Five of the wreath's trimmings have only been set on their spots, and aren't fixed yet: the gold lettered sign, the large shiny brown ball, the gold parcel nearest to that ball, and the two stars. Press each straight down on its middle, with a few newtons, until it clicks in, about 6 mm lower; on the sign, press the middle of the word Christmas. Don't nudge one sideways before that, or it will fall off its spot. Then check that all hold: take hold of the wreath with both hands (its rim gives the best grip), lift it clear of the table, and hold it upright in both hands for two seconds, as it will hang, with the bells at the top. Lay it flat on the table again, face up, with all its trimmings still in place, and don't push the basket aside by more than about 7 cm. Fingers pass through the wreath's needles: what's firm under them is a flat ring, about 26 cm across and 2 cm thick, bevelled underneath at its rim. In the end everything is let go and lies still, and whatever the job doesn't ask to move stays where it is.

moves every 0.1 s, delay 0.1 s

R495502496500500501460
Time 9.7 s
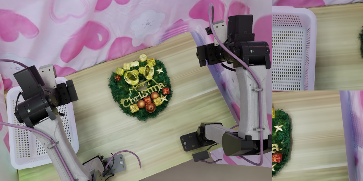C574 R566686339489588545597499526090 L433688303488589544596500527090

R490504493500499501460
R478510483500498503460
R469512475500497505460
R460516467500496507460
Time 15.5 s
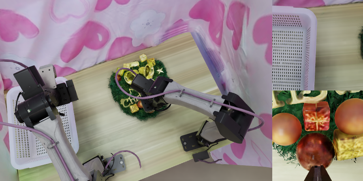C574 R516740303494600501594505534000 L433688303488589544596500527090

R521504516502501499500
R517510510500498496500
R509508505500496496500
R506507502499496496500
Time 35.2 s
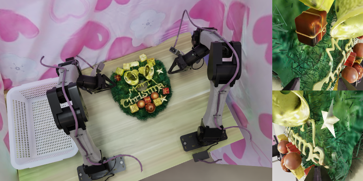C574 R537746343424552462546585524000 L473747327581558503558419499035

L503500494496499496500
L503500494496499496500
L503500494496499496500
L503500494495499496500
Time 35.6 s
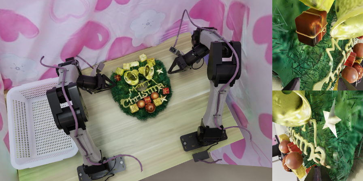C574 R537746343423551461546586523000 L473747327581558504558419499035

L503500494496500496500
L502500496497500497500
L502499497
L501498498
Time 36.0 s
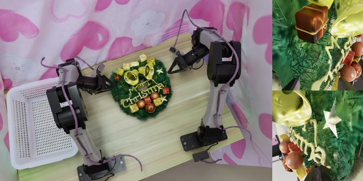C574 R537746343423551461546586523000 L473747326583556502556417502035

L501498498
R500508500500500500535 L501505499
R500515501500500500535 L501512500
R500522501501500500523 L501519500
R500527502 L501524501
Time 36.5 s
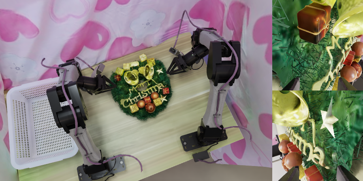C574 R537748343423550460546586521035 L474749326583556502556417503035

R499527502503500500500 L501525502
R499528501 L501524503
R498525499 L501520503
R498522499 L502517503
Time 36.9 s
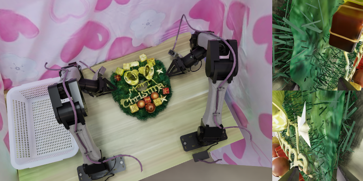C574 R537755343423550461545586522035 L474756325583555501555417504035

R496516498 L504512503
R495512498 L507509502
R491508495 L510508502
R487507493 L513508501
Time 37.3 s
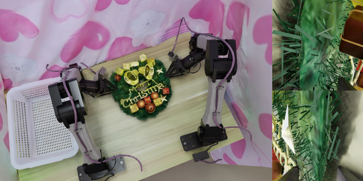C574 R536758343422549462545587521035 L474758326585553503553415504035

R485507492502499498500 L516507501500501503500
R484507492504498497500 L518507500500502505500
R487506494506498496500 L515507501500502506500
R489506496506498495500 L513506501501502507500
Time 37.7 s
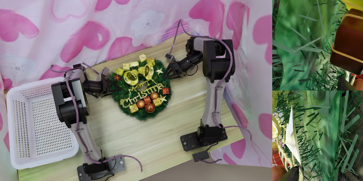C574 R532758341420546461542589517035 L478758326586550504550414505035

R492505498506497495500 L508505501501502506500
R495504498505497496500 L506504501501503506500
R496504498505497497500 L505504500501503506500
R497504499505497497500 L505504500501503505500
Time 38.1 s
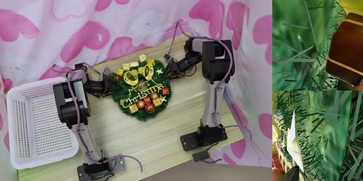C574 R531758340420547462544588518035 L480758326586551504551414506035

R497504499505497497500 L505504500501503505500
R497504499505497497500 L505504500501503505500
R497504499505497497500 L505504500502503505500
R496504498505497497500 L505505500502503505500
R497504499505497497500 L505504500502504505500
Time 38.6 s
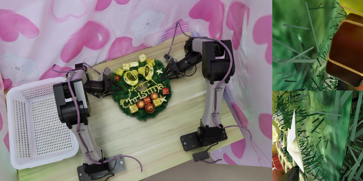C574 R530758340421548462544588518035 L480758326586551504551414506035

R498504499504497497500 L505504500502504505500
R499503499503498498500 L505504500501504505500
R500503499503498498500 L504504500502504505500
R500503499503498498500 L505504500502504505500
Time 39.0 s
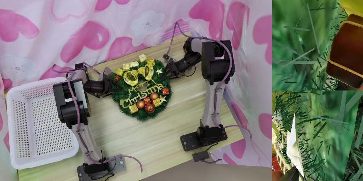C574 R530758340421549462544587520035 L480758326586551505551414506035

R500503499502498498500 L505504500502504505500
R500503499502498498500 L504504500501504505500
R500503499502498498500 L505504500501504505500
R500503499503498498500 L505504500502504505500
R500503499502498498500 L505504500502504505500
R500503499502499498500 L504504500501504505500
R500503499 L504504500501504505500
R500503499 L504504500502504505500
R500503499 L505504500502504505500
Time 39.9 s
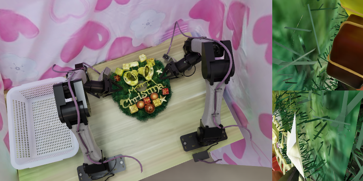C574 R530758340422549462545587521035 L480758326586551505551414506035

R500503499 L505504500501504505500
R500502500501499499466 L502503500501502503465
R500502500500500500466 L500502500500500500465
R498497499498501502484 L502499501500499498484
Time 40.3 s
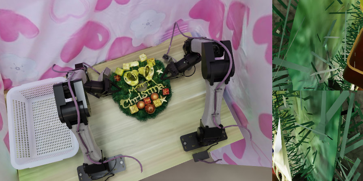C574 R530759340423552463546586523018 L480759326584553504553415506016

R498497499497501502484 L503498500500500497485
R499496499497501502484 L504498500500500497485
R499496499497501502490 L504498500499500497485
R499496499497502502490 L504497501
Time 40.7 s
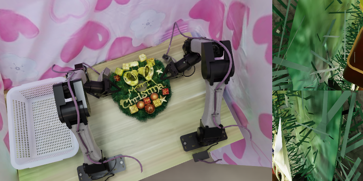C574 R530760340423552463546585524018 L479759326585553504553415505016

R499496499497502502490 L504497501
R499496499496502502490 L504496501
R499495499496502502490 L504496501
R499495499496502502490 L504496501
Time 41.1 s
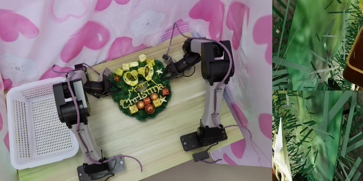C574 R530760340423552463546585524017 L479760326585553504553415506015

R499495499496502502490 L504496501
R499495499496502502490 L504496501
R499495499496502502490 L504496501
R499495499497502502490 L504496501
R499496499498501501490 L502496501500500499490
R500496500500500500490 L500496500500500500490
R500490500 L500490500
R500484499 L500484500
R500475499 L500475499
R500466500 L500466500
R499455501506500503490 L499454501506500503490
R498449502510500505490 L499446502511500505490
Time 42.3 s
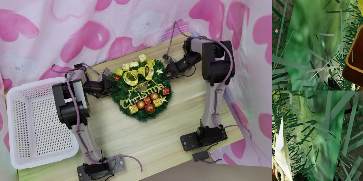C574 R530756339424552462546585523017 L479756325585552503552415507015

R497445503517499508490 L498440502518499508490
R496446502521499510490 L497439499522499510490
R495447503527499513490 L497439499528499513490
R494448506533499515490 L496439502534499515490
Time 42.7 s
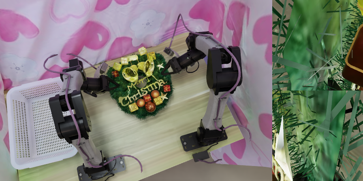C574 R529743340421553468542584535017 L479742325582556511556417496015

R493447511540499517490 L495439505540499517490
R492446515545499519490 L494438508545499519490
R491446518549499520490 L494440511549499520490
R491446520551500520490 L494442511551499520490
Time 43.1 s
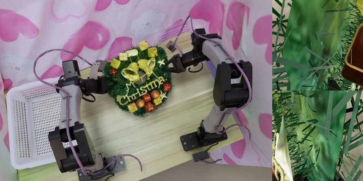C574 R527726340414548486529570565017 L477723324573559535569435469015

R491447521552500520490 L494446513552500519490
R491447523553500520490 L494447514552500519490
R491448523550500518490 L494449515550500518490
R491447522548500518490 L494450515549500517490
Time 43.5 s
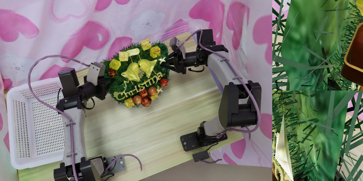C574 R525715341408538503521543588017 L476713323564551557576461449015

R492449520544500516490 L494454514544500515490
R493451518540500514490 L495456512540501513490
R495456515532500511490 L497461510533501511490
R496460512527500509490 L498465508527501509490
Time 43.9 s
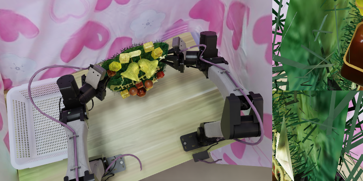C574 R523708345404522515518510598017 L474705326559535573579493440015

R498465508521500506490 L500470505521501506490
R499470505516500505490 L501475502516501505490
R500473503513500504490 L501478501513500504490
R500476502511500503490 L501481500511500503490
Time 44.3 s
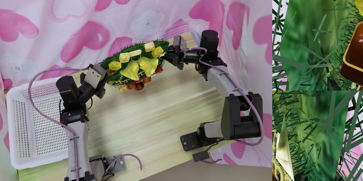C574 R522704347403516517518500598017 L473702328558529577579503439015

R500479502510500503490 L501484500510500503490
R500481502510500502490 L502485499510500503490
R500483502510500502490 L502487499510500503490
R500485502510500502490 L501489500509500502490
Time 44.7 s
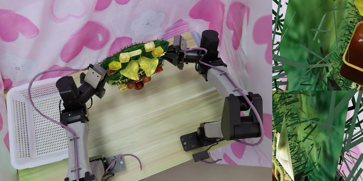C574 R522703347403515517518499598017 L473701328557528577579505439015

R501486502509500502490 L501490500509500502490
R501487502509500502490 L501491500509500502490
R500487502509500502490 L502491500509500502490
R500488502509500502490 L502491501509500503490
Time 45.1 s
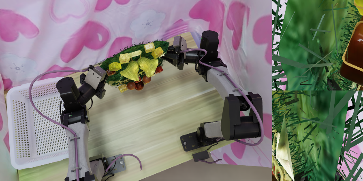C574 R522704347403515518518498598017 L473702328558527577579505439015

R500487503509500502490 L501490501508500503490
R500486503509500502490 L501488501508500502490
R500485503508500502490 L501488501508500502490
R500485503508500502490 L501488501508500502490
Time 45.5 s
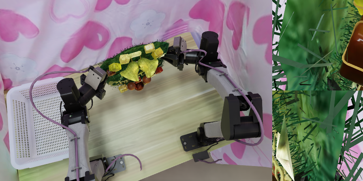C574 R522705347403515518518498598017 L473703328558527577579505439015

R500485503508499502490 L501488501508500502490
R500485503508499502490 L501488501508500502490
R500485503508500502490 L502488501508500502490
R500485503508500502490 L501488501507500502490
R500485503508500502490 L501487502507500502490
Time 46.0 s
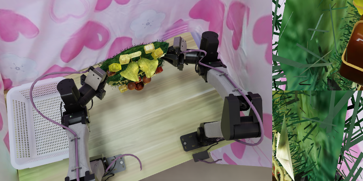C574 R522705347403515518518497598017 L473703328557526578579506439015

R500486503508500502490 L501488502506500502490
R500486503507500502490 L501488502506500502490
R500486503507500502490 L501488501506500502490
R500486503507500502490 L501488501506500502490
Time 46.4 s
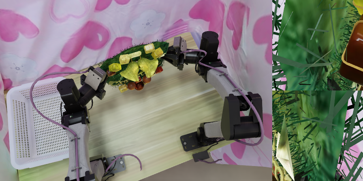C574 R522704347403515518518497598017 L473703328557526578579506439015

R500486503507500502490 L501488502507500502490
R501486503507500502490 L501488502507500502490
R501487502507500502490 L501488502507500502490
R501487502506500502490 L501488502506500502490
R501487502506500502490 L501488502506500502490
R501487502506500502490 L501488502506500502490
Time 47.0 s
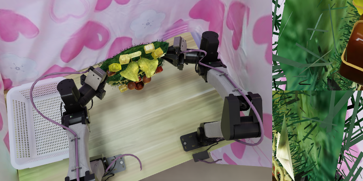C574 R522704347403515518518497598017 L473703328557525578579507439015

R501489502504500501490 L501490501504500501490
R501491502503500501490 L502491501502500501490
R502496501497500499490 L503495501497500499490
R503501500491499497490 L503500500491500497490
R505507499484499494490 L504505501483499494490
R506512499478499493490 L505509502478499493490
R507521497472500490490 L506518501471500491490
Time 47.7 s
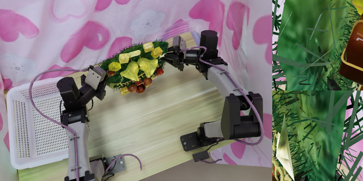C574 R522706346403519516517505598017 L473704327558530575580499439015

R508529494466500489490 L507526499466500489490
R509535491462500487490 L507533498462500487490
R510537489460500486490 L508536497460500486490
R511539487458500485490 L509540495458500485490
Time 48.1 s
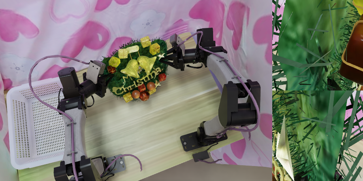C574 R524716346407535506520539590017 L475713328563549560577467446015

R511539485458500484490 L509541495458500485490
R511539485459500485490 L509543494458501484490
R511538485460501485490 L509544493460501485490
R510537485463501486490 L508544493463501485490
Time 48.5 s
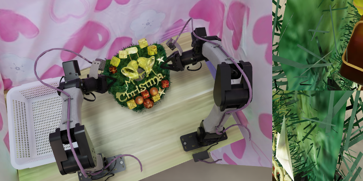C574 R527730344413548488530569566017 L477728327572559536569436467015

R509536486466501487490 L507542493466501486490
R507534488470501489490 L506540494470500488490
R506533489474500490490 L505538495474500490490
R504530491480500493490 L504534495480500493490
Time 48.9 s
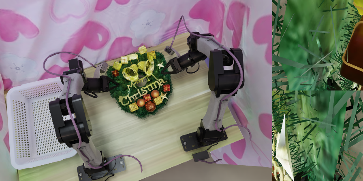C574 R529744341420553473541582540017 L479743326581557515559420490015

R503528492484500494490 L503531496485500494490
R502524494490500497490 L502527497491500497490
R501523496494500499490 L501524499495500498490
R499520498 L500520501
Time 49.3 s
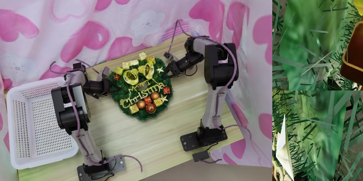C574 R530753340423553466546584528017 L479753325584554507554416502015

R499518498 L500518501
R499514498 L500514500
R499511497 L500511499
R500507496 L500507498
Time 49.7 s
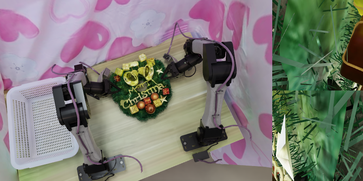C574 R530758340423553466546584528017 L479759325584554507554416502015

R500505495 L500505498
R500504495 L500504497
R500504495 L500503497
R500504495 L500503497
R500504495497500500490 L501503497
R500504495497500500490 L500503497
R500504495497500500490 L500503497
R500504494497499500490 L500503497
R500504494497499500490 L501503497
R500503494497499500490 L501503497
R500503495497500500490 L501503497
R500503495 L500502497
R500503495 L500502497
R500501497499500500520 L500501499499500500521
R501499500500500500520 L499499500500500500521
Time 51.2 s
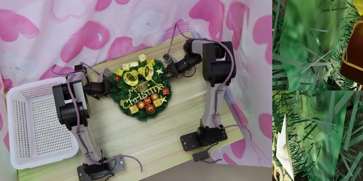C574 R530759340423554466546584528018 L479759326584554507554416501016

R503498502500500500517 L496498500500500500518
R509502504503498498500 L490502499500501504500
R514501506503498498500 L484502498500501504500
R519500509503498498500 L480501498500502504500
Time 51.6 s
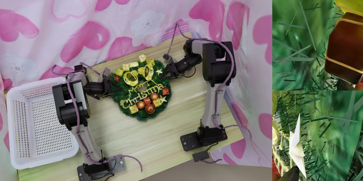C574 R529758340421551466545586526035 L480758326586551508551414502035

R522494510502498498500 L476495497500501504500
R524487509 L476489495499501503500
R522476505 L481479492498502503500
R519467501 L484470492497503503500
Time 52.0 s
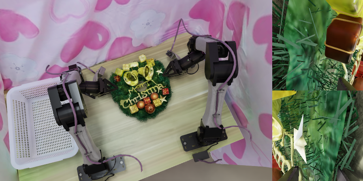C574 R534756344421553467545585528035 L474755327586551509551414501035

R515460499 L487462493498503504500
R513454499 L488456494499502504500
R511456500502498499500 L490460493499502504500
R511462500503498499500 L491468493499502504500
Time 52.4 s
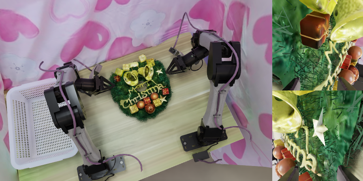C574 R536748344422552465545585526035 L472746327586551508551414501035

R510474499502498499500 L493481492498502504500
R509483498 L494489492498502504500
R508487499503499499500 L493492494499501504500
R508488500503499499500 L493493496500501504500
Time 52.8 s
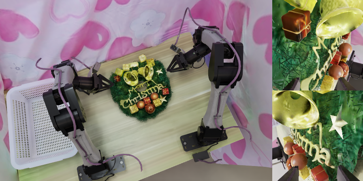C574 R537743344422551465545586525035 L472742326586550507550414502035

R508489501504499499500 L493493496500501505500
R508489501504499499500 L493493496500501505500
R508489501504499499500 L493493496500501505500
R508489501504499499500 L493493496500501504500
R508489501504499499500 L493493496500501504500
R507490501504499499500 L494493497501501504500
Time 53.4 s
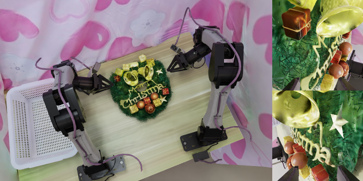C574 R537742344422551465545586526035 L471741326586551507551414502035

R505493501503499499500 L495495498501501503500
R502497500 L495495498501501503500
L495496498501501503500
L495496498501501503500
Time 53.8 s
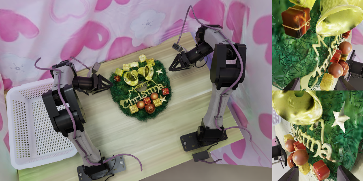C574 R539740344422553466545585528035 L471741325586551507551414502035

L495496498501501503500
L495495498501501503500
L495496498501501503500
L496496499
L497497499
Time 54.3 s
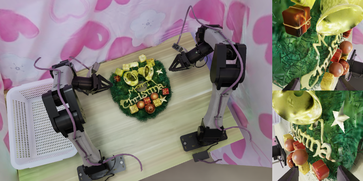C574 R539740344423553466546584528035 L471741325585552507552415502035

L497497499
L497497500
L497497500
L497496500
L497497499
L497497499
L497497499
L497497499
L497497499
L498497500
L498497500
hold
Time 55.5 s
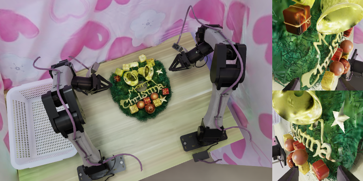C574 R539740344423553466546584528035 L470740325584553507553415501035

hold
hold
hold
hold
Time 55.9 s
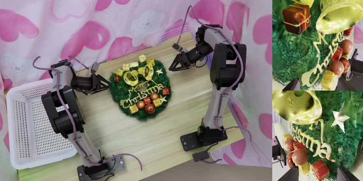C574 R539740344423553466546584528035 L470740325584553507553415501035

hold
hold
hold
hold
